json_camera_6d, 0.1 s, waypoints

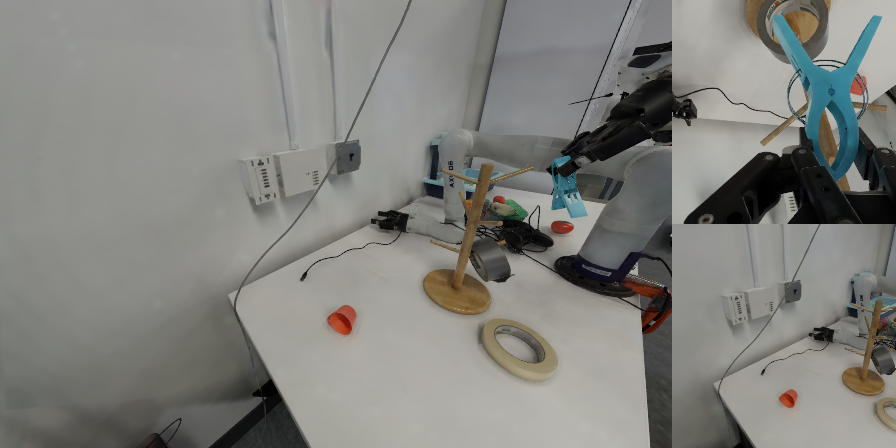R 450 -110 426, -63 64 44, -35 28 -90, 33. Camera 454, -6 -89 -45
{"arm": {"position": [0.450, -0.110, 0.426], "rotation": [0.698, 0.715, -0.049, -0.345, 0.276, -0.897], "gripper": 0.033}}

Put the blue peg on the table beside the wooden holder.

{"arm": {"position": [0.475, -0.064, 0.414], "rotation": [0.499, 0.740, -0.451, -0.713, 0.055, -0.699], "gripper": 0.000}}
